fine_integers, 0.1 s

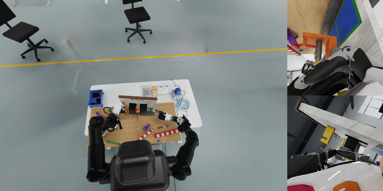R 475 -135 200, 35 80 48, 46 30 -84, 0, tips -23 133 184, -25 158 191, -32 130 140, -50 131 137, -69 135 136. L 498 122 205, 25 -69 -68, 97 23 12, 38, tips 26 118 191, 27 175 196, 33 132 138, 50 134 137, 68 137 134. Camera 8 -25 1314, 49 -1 -87, -2 -100 0
47478,-13549,20023,-10908,578,-6472,0,-2314,13258,18441,-2473,15790,19102,-3246,12976,13999,-5002,13080,13738,-6928,13545,13597,49808,12156,20513,15205,18231,-5281,3802,2600,11797,19081,2651,17515,19603,3284,13215,13849,4983,13400,13688,6828,13673,13448

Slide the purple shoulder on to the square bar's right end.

47486,-13551,20001,-10920,581,-6484,0,-2315,13195,18472,-2463,15734,19069,-3246,12977,13999,-5002,13080,13738,-6928,13545,13598,49814,12172,20522,15209,18230,-5263,4733,2600,11797,19081,2655,17563,19614,3284,13215,13849,4983,13401,13688,6828,13673,13448
